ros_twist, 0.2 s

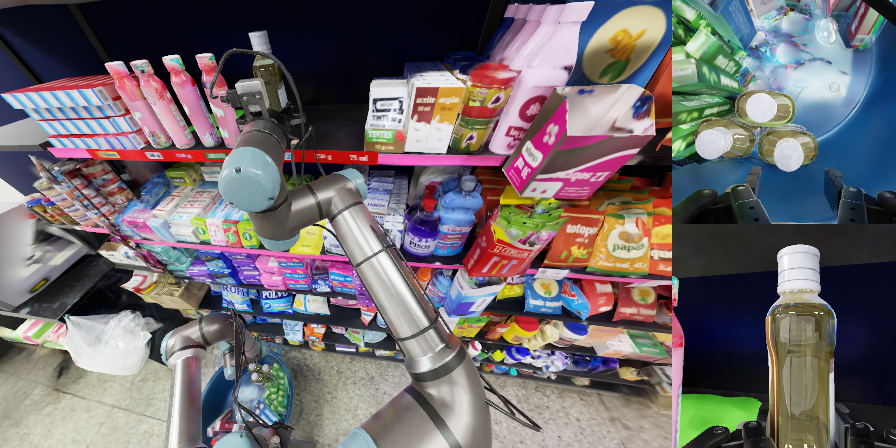R 600 217 1615, 98 22 0, 22 -98 0, 52. L 336 701 257, -4 -1 -100, -16 99 -1, 56. Camera 80 -16 1773, 69 16 -70, 15 -99 -8

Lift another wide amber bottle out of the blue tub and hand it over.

right_twist: {linear: {x: 0.000, y: 0.000, z: 0.000}, angular: {x: 0.00, y: 0.00, z: 0.00}}
right_gripper: {position: 0.014}
left_twist: {linear: {x: -0.001, y: -0.001, z: -0.002}, angular: {x: 0.00, y: 0.02, z: 0.00}}
left_gripper: {position: 0.056}
